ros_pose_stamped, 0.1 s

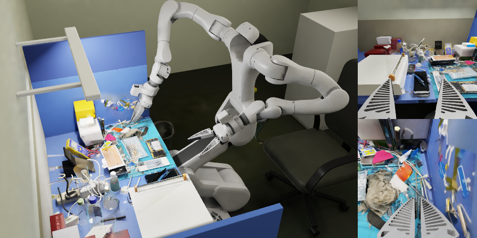R 525 -247 31, 49 -5 -87, -8 -100 2, 11. L 360 261 162, 92 0 -39, -1 -100 -1, 119. Camera 888 1482 1228, -28 -77 -56, -94 34 0
right_pose: {position: {x: 0.5253, y: -0.2466, z: 0.0310}, orientation: {x: 0.967, y: -0.034, z: 0.252, w: 0.018}}
right_gripper: {position: 0.0107}
left_pose: {position: {x: 0.3596, y: 0.2611, z: 0.1619}, orientation: {x: -0.834, y: 0.007, z: -0.552, w: 0.003}}
left_gripper: {position: 0.1187}

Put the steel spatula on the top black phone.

right_pose: {position: {x: 0.5261, y: -0.2440, z: 0.0288}, orientation: {x: 0.967, y: -0.032, z: 0.252, w: 0.018}}
right_gripper: {position: 0.0103}
